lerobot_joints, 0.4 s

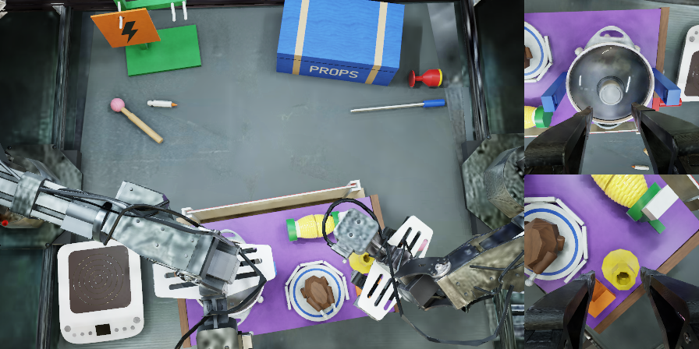R joints 32 -6 22 -19 66 77, -140 -147 167, 17 27 -95, 81 -59 -2, 45. L joints -20 11 -13 -6 88 62, -157 74 233, -12 -2 -99, -14 99 0, 39. Camera -163 12 949, 21 1 -98, -2 -100 -1
{"right_j1.pos": 32.2, "right_j2.pos": -5.6, "right_j3.pos": 21.9, "right_j4.pos": -19.1, "right_j5.pos": 65.7, "right_j6.pos": 76.8, "right_grip.pos": 71, "left_j1.pos": -19.8, "left_j2.pos": 10.8, "left_j3.pos": -12.9, "left_j4.pos": -6.3, "left_j5.pos": 87.8, "left_j6.pos": 61.6, "left_grip.pos": 62}

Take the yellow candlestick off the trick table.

{"right_j1.pos": 32.2, "right_j2.pos": -5.5, "right_j3.pos": 22.5, "right_j4.pos": -19.3, "right_j5.pos": 65.8, "right_j6.pos": 76.8, "right_grip.pos": 70, "left_j1.pos": -19.8, "left_j2.pos": 10.8, "left_j3.pos": -12.9, "left_j4.pos": -6.3, "left_j5.pos": 87.8, "left_j6.pos": 61.6, "left_grip.pos": 63}
